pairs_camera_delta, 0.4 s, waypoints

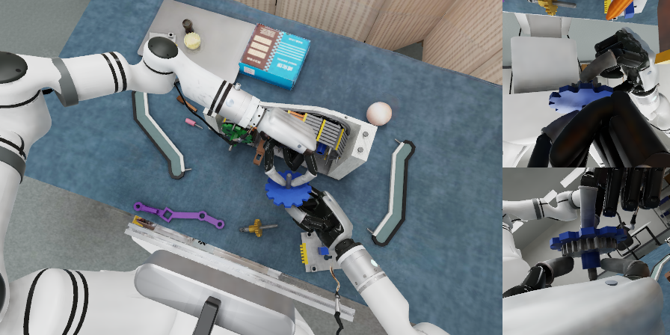R 73 62 566, -87 -41 -27, 7 -64 76, 31, tips 3 97 123, -7 126 146, -14 81 85, -30 80 74, -46 82 66. L 70 31 540, -2 99 11, 99 3 -10, 9, tips 6 100 115, 27 110 140, 22 86 74, 40 82 70, 57 84 62. Camera 751, 1 -25 -97

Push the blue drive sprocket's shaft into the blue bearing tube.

R: position x=+12 y=+6 z=+4 rotation rx=+0.0 ry=+0.6 rz=+0.3 grip=+5 thumb thumb_x=+0 thumb_y=+0 thumb_z=+0 little little_x=+0 little_y=+0 little_z=+0 | L: position x=-1 y=-1 z=+1 rotation rx=+0.4 ry=-0.3 rz=-0.2 grip=-9 thumb thumb_x=+0 thumb_y=+0 thumb_z=+1 index index_x=+0 index_y=+0 index_z=+0 little little_x=+0 little_y=+0 little_z=+0
